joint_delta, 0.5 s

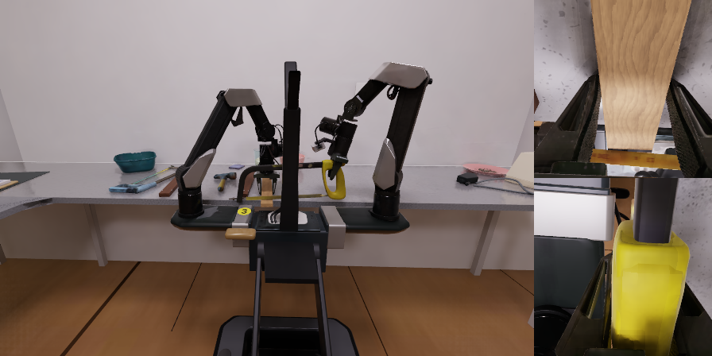R joints 52 81 -35 29 4 -39, 98 -169 116, -1 25 -97, 100 4 0, 25. L joints -54 121 -62 29 2 -57, 176 74 17, -7 -2 -100, 3 -100 1, 45. Camera -787 40 389, 95 3 -31, 4 -100 0

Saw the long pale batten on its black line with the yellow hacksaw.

R503507496511493503475 L499505494509498501455
